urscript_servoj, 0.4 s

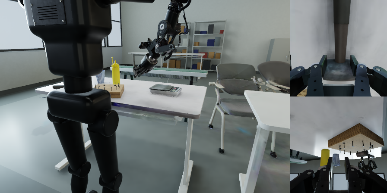R joints 80 -43 -54 100 -106 -31 -2, 298 -152 153, 34 69 -64, -90 43 0, 25. L joints -68 43 29 -74 -49 17 28, 308 342 46, 3 -10 -99, 96 26 1, 50. Camera -575 -596 339, 87 39 -31, 41 -91 0
servoj([1.3881, -0.7508, -0.9347, 1.7427, -1.8533, -0.5488, -0.0348]) # right
rq_move(181) # right
servoj([-1.1854, 0.7580, 0.5091, -1.2922, -0.8466, 0.2880, 0.4876]) # left
rq_move(110) # left

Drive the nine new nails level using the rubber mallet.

rq_move(180) # right
servoj([-1.4100, 0.9561, 0.5291, -1.5231, -0.8143, 0.3995, 0.5972]) # left
rq_move(108) # left
